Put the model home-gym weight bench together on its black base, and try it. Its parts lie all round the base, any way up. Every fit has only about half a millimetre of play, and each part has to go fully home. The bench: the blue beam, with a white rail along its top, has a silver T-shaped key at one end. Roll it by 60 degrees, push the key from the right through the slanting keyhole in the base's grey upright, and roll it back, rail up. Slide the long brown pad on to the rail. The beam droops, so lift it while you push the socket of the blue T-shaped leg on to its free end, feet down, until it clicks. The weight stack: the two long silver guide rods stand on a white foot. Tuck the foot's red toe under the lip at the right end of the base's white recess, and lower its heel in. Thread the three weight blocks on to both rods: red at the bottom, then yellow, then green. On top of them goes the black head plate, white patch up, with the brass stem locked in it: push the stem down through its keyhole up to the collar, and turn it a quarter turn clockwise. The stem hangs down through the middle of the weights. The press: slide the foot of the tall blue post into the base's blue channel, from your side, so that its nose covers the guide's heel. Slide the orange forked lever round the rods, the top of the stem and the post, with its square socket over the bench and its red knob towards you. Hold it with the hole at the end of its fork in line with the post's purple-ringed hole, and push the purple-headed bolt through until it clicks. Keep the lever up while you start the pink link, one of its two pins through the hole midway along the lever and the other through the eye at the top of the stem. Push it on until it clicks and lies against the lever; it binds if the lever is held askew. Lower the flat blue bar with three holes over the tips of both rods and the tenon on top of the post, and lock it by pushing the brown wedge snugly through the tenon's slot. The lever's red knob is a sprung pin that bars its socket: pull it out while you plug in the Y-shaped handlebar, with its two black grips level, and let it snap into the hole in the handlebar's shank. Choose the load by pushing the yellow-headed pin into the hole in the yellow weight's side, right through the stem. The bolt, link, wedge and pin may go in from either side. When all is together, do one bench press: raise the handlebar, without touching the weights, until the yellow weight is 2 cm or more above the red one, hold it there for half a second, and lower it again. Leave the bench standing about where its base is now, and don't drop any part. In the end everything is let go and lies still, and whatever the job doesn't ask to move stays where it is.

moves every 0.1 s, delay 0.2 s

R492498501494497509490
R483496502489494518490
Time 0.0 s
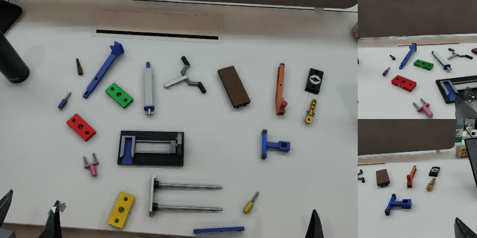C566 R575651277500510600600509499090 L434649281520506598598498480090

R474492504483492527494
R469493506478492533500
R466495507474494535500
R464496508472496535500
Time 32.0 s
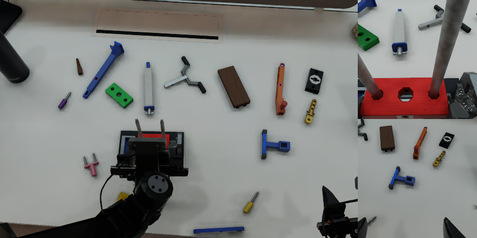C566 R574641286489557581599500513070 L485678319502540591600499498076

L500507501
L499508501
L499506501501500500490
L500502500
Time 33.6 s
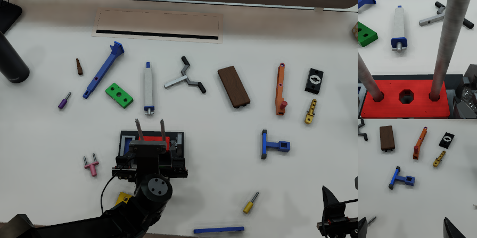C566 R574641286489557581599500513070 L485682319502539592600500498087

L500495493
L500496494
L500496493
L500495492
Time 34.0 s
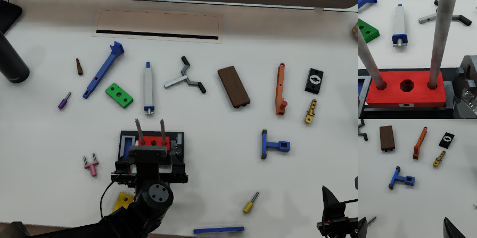C566 R574641286489557581599500513070 L485681316502539592600501498087

L500495492
L500496492
L500497495
L499498498
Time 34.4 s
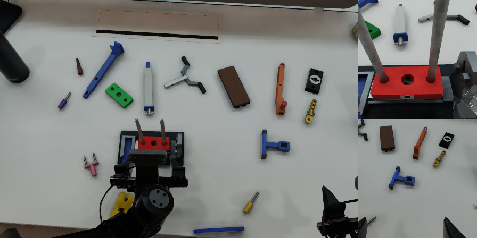C566 R574641286489557581599500513070 L485679313502539592600500498087

L499498499
L499498499
hold
hold
hold
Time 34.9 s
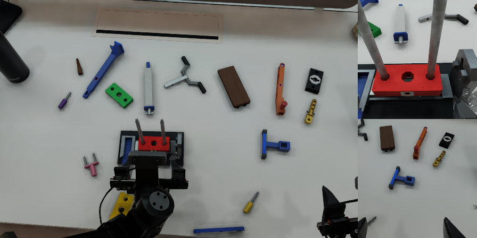C566 R574641286489557581599500513070 L485679313502539592600500498087

hold
hold
hold
R488502509500495500519 L496490496
R476504518501490501519 L492479493499501500500
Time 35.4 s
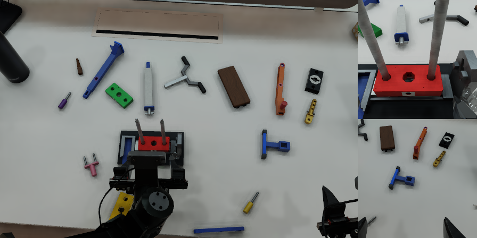C566 R574641286489557581599500513070 L485679313502539592600500498087

R457508527504484501511 L477468494496502501500
R444510531505479502500 L463466497493503503500
R434515527505477503500 L450468496491504505500
R430516522506476503500 L446474492490506506500
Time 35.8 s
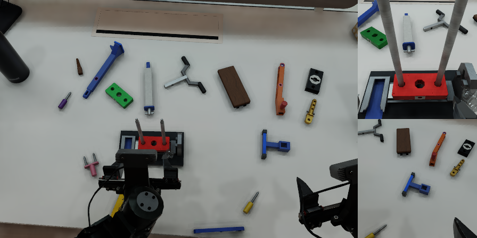C566 R560645295474556578595501532089 L477666311502541591600499498087

R427518514506476503500 L444477487489508505500
R426520508506477503500 L444478484489509504500
R427522498506478504500 L447479478490510503500
R428523491506478504500 L450478473491510502500
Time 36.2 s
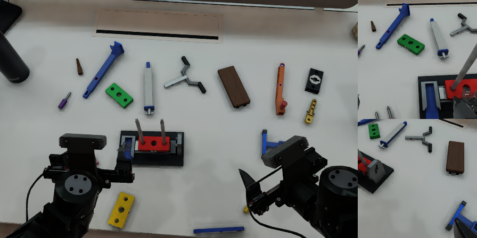C566 R533653302449552569581502559089 L454654308505550586600502493087

R430524482505478504500 L460476468493511500500
R432525477505478504500 L468477466495511500500
R436527470505479504500 L481484470496510499500
R439528465505480504500 L489488476498508499500
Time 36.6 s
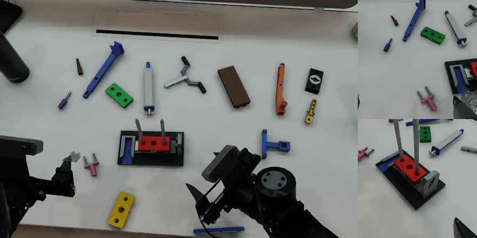C566 R505664297429546553560501580089 L434643298512556582599501485087

R446528462504481505500 L497494487499506499500
R452528461503482505500 L502497496499504500500
R466524470503487504500 L503499500
R476519479503491503500 L503498501
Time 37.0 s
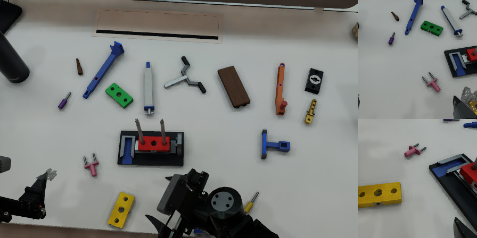C566 R484677283416542535539501592089 L430640291516558580598500480087

R488508492502496502500 L503498501
R495501497 L502498502
R498497499 L502498501
R499499498 L502498501
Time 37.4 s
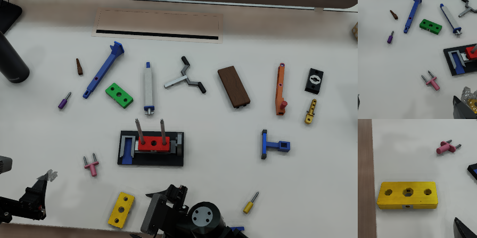C566 R478682278413540529532500595089 L431640291517558580598500479087

hold
hold
hold
hold
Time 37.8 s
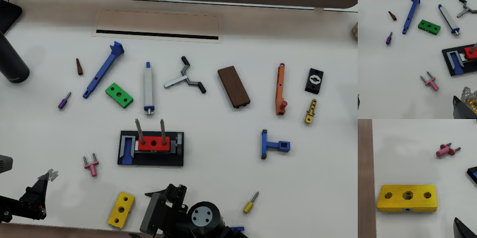C566 R478682278413539529532500595089 L431640292518558580598500479087

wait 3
R494506502
R488511503
R489511504
R491508505
R491506506
R492506504
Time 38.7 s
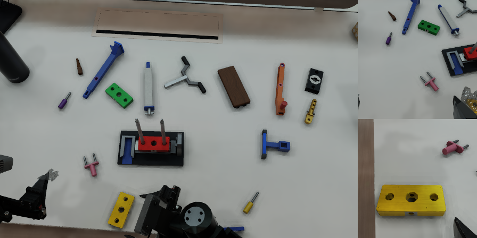C566 R474686279412539528530500595089 L431640292518558580598500479087

R493505504
R494504504
R493503504
R493503504
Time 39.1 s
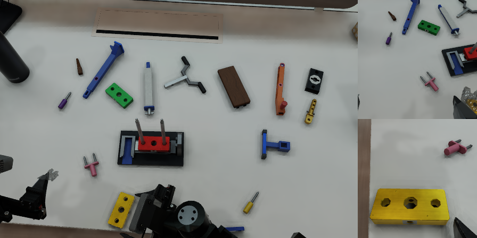C566 R471688279412539528530499595089 L431640292518558580598500479087

R495503504
R498502503
R499501503
R500500503
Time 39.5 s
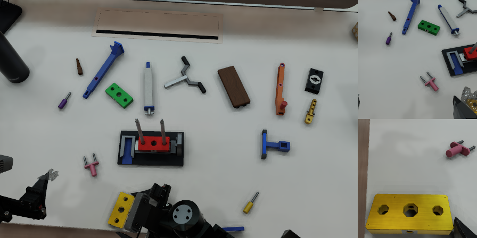C566 R469689280412539528530499595089 L431640292518558580598500479087

R500501502
R500501502
R500501502
R500501502
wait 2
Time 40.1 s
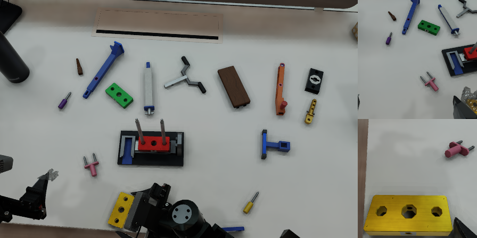C566 R469689280413539529531499595089 L431640292518558580598500479087

hold
R501500500500500500460
R501500500500500500460
R500500500500500500460
R500500500500500500460
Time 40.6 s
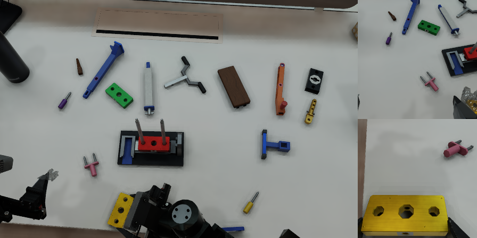C566 R469689281413539529531499595076 L431640292518558580598500479087

R501500500500500500460
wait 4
R498486505499503499490
R497472510498507498490
R495458525495521496490
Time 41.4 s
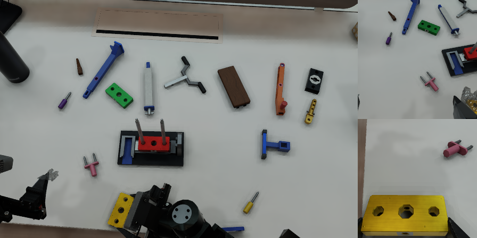C566 R469689281413541529532500595076 L431640292518558580598500479087

R494452537492533495490
R503455540492542494490
R513459537493546495490
R523457530497547497490
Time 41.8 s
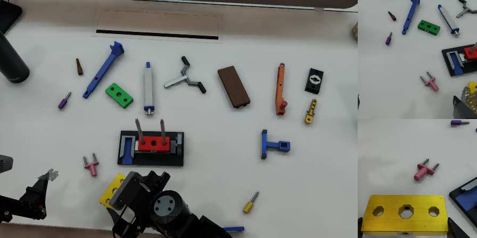C566 R467672293431548554563503578076 L431640292518558580598500479087

R529449526502547499490
R534441520507545501490
R538438516511542502490
R534453516511532502490
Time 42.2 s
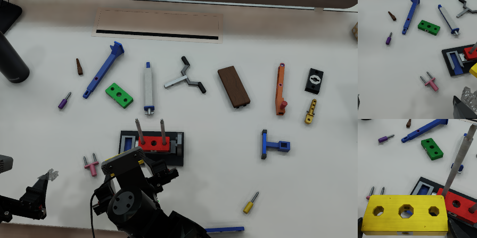C566 R475655303472549583595499532076 L431640292518558580598500479087

R528468518510524502490
R516484513506513501490
R508492506503506500490
R502495501
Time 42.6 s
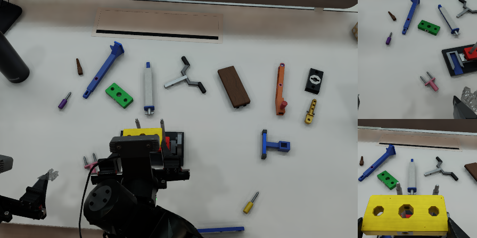C566 R485642308499538592600499502076 L431640292518558580598500479087

R501494501
R501494501
R502494501
R502495500
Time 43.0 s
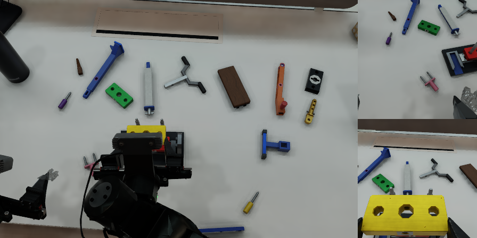C566 R485642308499538592600499501076 L431640292518558580598500479087

R501497500
R500497500
hold
hold
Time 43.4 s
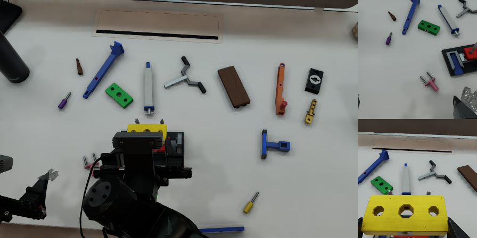C566 R485641309501537593600499500076 L431640292518558580598500479087

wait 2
R500500503
R500501506
R500501507
R499502508
R498502508
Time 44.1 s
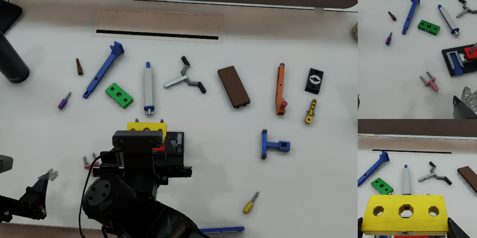C566 R486641310501537593600499499076 L431640292518558580598500479087

R498502508
R497502508
R497501509
R497502508
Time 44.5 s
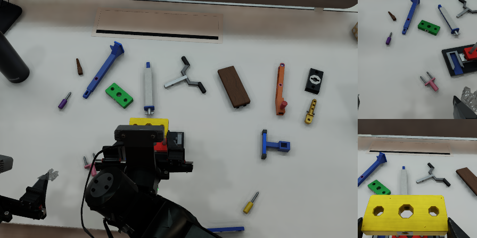C566 R486641312502537593600499498076 L431640292518558580598500479087

R497502508
R497502508
R497501508
R497502508499499501490
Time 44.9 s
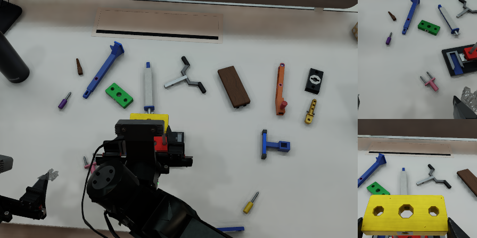C566 R486642315502537593600499498076 L431640292518558580598500479087

R497504508
R498505506
R498507504
R497507502
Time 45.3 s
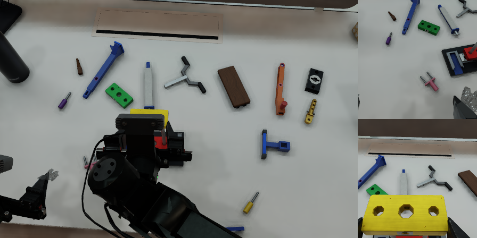C566 R486642317502537593600499498076 L431640292518558580598500479087

R497509502
R498511502
R498512501
R498510501
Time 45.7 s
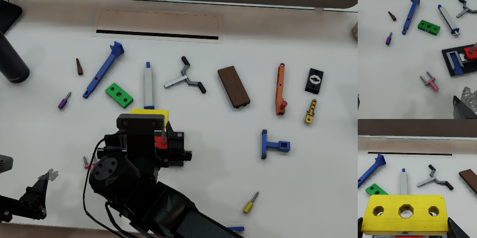C566 R485644318502537593600500498076 L431640292518558580598500479087

R498511501
R498511501
R498510501
R499510501
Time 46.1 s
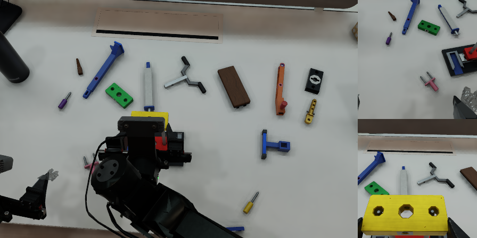C566 R485647318502537593600500498076 L431640292518558580598500479087

R499511501
R499512501
R499512500498498498490
R499509500
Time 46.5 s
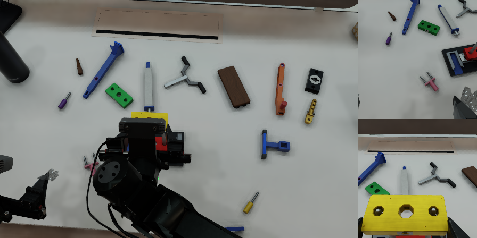C566 R485648318502536593600501498076 L431640292518558580598500479087

R499506501
R499505501
R499505501
R499504500
